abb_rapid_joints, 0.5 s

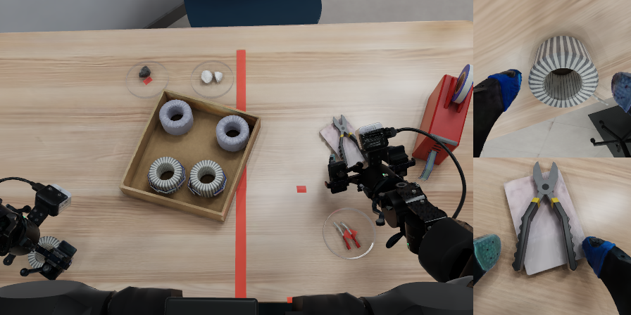R joints 26 36 -64 45 58 4 7, 367 -206 20, 73 22 -64, 28 -96 -1, 74. L joints -21 -71 66 77 -59 -17 40, 166 351 43, 0 -1 -100, -50 -86 0, 81. Camera -1 -11 865, 39 3 -92, 2 -100 -3
T_ROB_R: MoveAbsJ [26.4,35.9,-64.4,44.6,57.8,3.7,7.4], vmax, fine, tool0;
T_ROB_R: g_MoveTo 73.6;
T_ROB_L: MoveAbsJ [-20.8,-70.8,65.8,76.6,-59.4,-16.9,39.6], vmax, fine, tool0;
T_ROB_L: g_MoveTo 81.5;

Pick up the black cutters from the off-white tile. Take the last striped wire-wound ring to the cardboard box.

T_ROB_R: MoveAbsJ [27.4,34.5,-64.4,42.1,57.5,4.1,8.2], vmax, fine, tool0;
T_ROB_R: g_MoveTo 43.1;
T_ROB_L: MoveAbsJ [-20.8,-69.7,66.0,75.2,-58.9,-16.8,39.1], vmax, fine, tool0;
T_ROB_L: g_MoveTo 46.3;
